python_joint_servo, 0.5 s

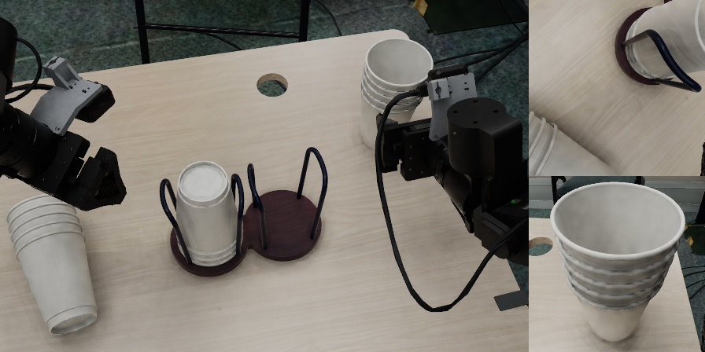R joints 20 82 35 24 17 7, 401 -214 147, 92 3 -38, 4 -100 1, 94. L joints -8 103 96 -72 23 30, 359 199 179, 11 -41 -90, -66 -71 24, 94. Camera -94 82 819, 55 -11 -83, -19 -98 0
right.servo_j([0.357, 1.426, 0.607, 0.414, 0.292, 0.119])
right.gripper.move(0.094)
left.servo_j([-0.131, 1.794, 1.674, -1.265, 0.404, 0.528])
left.gripper.move(0.094)

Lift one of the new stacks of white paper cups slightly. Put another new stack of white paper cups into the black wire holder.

right.servo_j([0.357, 1.433, 0.602, 0.438, 0.308, 0.128])
left.servo_j([-0.126, 1.762, 1.491, -1.131, -0.023, -0.259])
